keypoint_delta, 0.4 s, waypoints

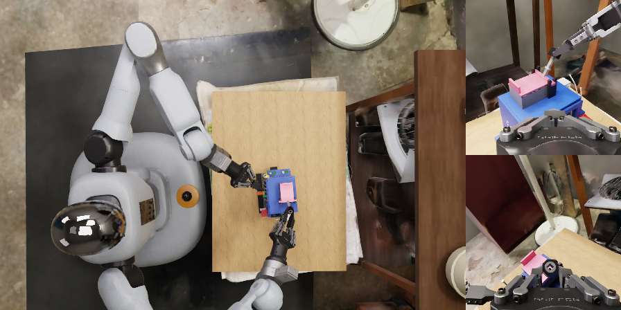R 226 1645 -173, 30 51 81, 75 40 -53, 22. L 140 1687 -102, 73 48 -50, -55 -2 -83, 0. Camera 1992, 2 100 1, 100 -2 0

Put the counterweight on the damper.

R499506503516508488483491512 L500500500500500500500500500
